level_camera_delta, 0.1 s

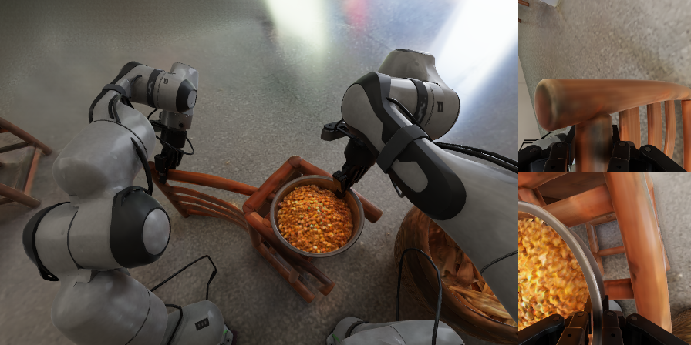R 186 594 291, -21 92 -34, 77 37 52, 11. L -349 666 398, -32 70 -63, 13 70 71, 38. Camera 1003, -5 85 52, 100 6 0

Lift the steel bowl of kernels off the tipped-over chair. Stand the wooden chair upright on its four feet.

R505467499502499505489 L501506496498500499463
